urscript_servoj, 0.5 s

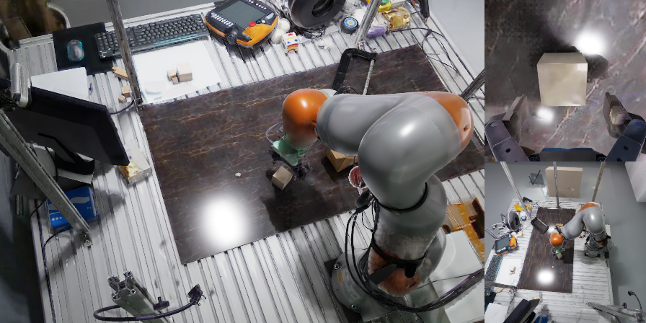R joints 25 25 -12 -115 8 41 -110, 414 110 59, 1 0 -100, 86 51 1, 79. Camera -88 536 1349, 40 -20 -89, -32 -94 7
servoj([0.4440, 0.4402, -0.2128, -2.0005, 0.1363, 0.7076, -1.9272])
rq_move(0)

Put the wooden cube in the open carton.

servoj([0.4632, 0.4648, -0.2027, -2.0128, 0.1444, 0.6735, -1.9079])
